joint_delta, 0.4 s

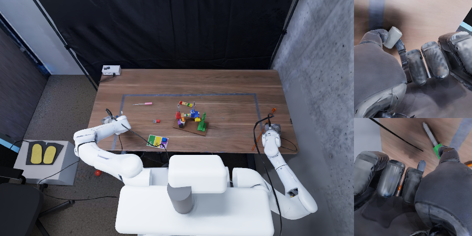R joints -95 -55 16 -118 -62 -25 45, 384 -556 50, -18 -38 -91, -84 54 -6, 33, tips -53 -144 239, -50 -186 239, -25 -147 137, -3 -149 133, 15 -155 126. L joints -21 69 117 -104 -44 66 30, 490 526 11, -20 17 -97, 48 88 6, 17, tips -68 153 225, -69 180 226, -35 153 129, -16 156 127, 5 164 120. Camera -160 41 1321, 48 2 -88, -1 -100 -2

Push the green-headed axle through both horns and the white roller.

R529509452530490493477499i500500500 L500500500500500500500483i500500500r500500500
